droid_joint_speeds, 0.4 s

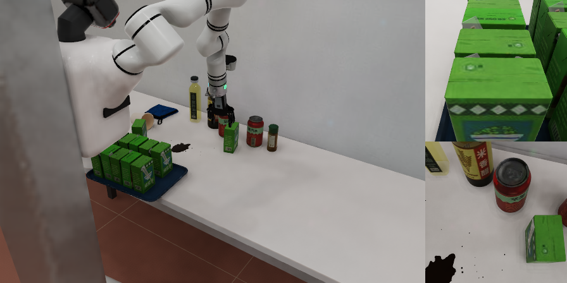R joints 95 72 -23 85 103 -17 -124, 428 -177 151, 31 6 -95, 17 -99 -1, 56. L joints -21 -88 157 50 31 49 -45, 195 148 14, 0 -72 -69, -100 1 0, 0. Camera -659 -744 788, 75 42 -51, 49 -87 0

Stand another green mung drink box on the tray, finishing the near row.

[-0.14, -0.04, 0.14, -0.12, 0.10, -0.10, -0.30, 0.09, 0.00, 0.00, 0.00, 0.00, 0.00, 0.00, 0.00, 1.00]
